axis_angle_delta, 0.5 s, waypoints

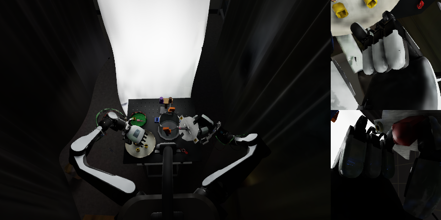R 351 -138 212, -36 77 53, -91 -42 -1, 26, tips 40 97 68, 43 48 76, 23 76 1, 39 72 -12, 53 71 -25. L 331 197 62, -50 21 -84, -30 -95 -6, 30, tips 33 -101 76, 36 -49 83, 15 -76 10, 30 -76 -4, 44 -76 -15. Camera -127 35 1157, 54 -3 -84, -4 -100 1

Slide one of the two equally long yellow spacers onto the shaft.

right position: 0.0 0.0 0.0; rotation: 0.77 0.25 0.59 0.1; gripper: 0.0; thumb: 0.0 0.0 0.0; index: 0.0 0.0 0.0
left position: -1.2 -1.5 -0.4; rotation: -0.12 0.40 -0.91 8.1; gripper: 3.7; thumb: 0.0 0.1 0.0; index: 0.0 0.0 0.0; middle: 0.0 0.0 0.0
